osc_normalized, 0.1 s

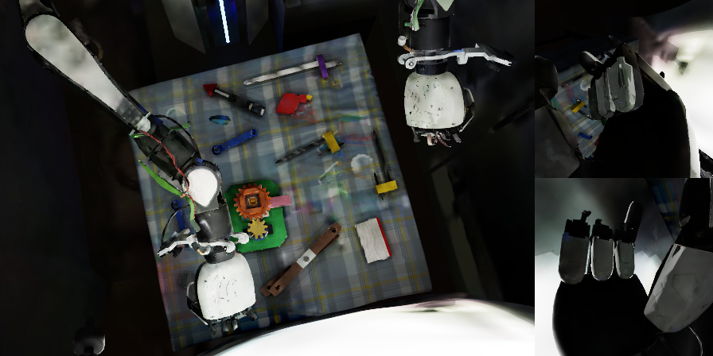R 639 -134 74, 10 21 -97, -99 -4 -11, 50, tips 38 113 73, 40 37 80, 22 77 8, 37 76 -6, 51 75 -20. L 427 316 132, -8 2 -100, 98 -18 -8, 28, tips 45 -96 67, 42 -41 69, 27 -70 9, 41 -69 -5, 55 -66 -17. Camera 666 -52 1104, -19 5 -98, 23 97 0

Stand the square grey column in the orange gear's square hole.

[-0.020, -0.019, -0.024, 0.024, 0.028, -0.104, 0.00, 0.000, 0.000, 0.000, 0.000, 0.000, 0.000, 0.000, 0.000, 0.000, 0.000, 0.000, 0.000, 0.000, 0.000, 0.000, 0.000, 0.000, 0.000, 0.000, 0.000, 0.000, 0.29, 0.000, 0.000, 0.000, 0.000, 0.000, 0.000, 0.000, 0.000, 0.000, 0.000, 0.000, 0.000, 0.000, 0.000, 0.000]
